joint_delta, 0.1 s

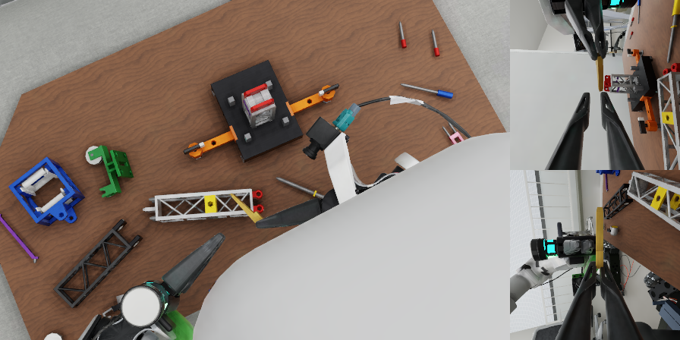R joints -3 -16 23 -15 86 -10 50, 202 3 135, 24 93 -29, 1 -30 -95, 5. L joints -29 49 -71 1 46 37 -23, 199 69 133, 32 -95 3, -1 -3 -100, 11. Camera 151 45 817, 15 -8 -99, -45 -89 0

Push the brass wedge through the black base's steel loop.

R490481515459437426487495 L501500503499501500500499
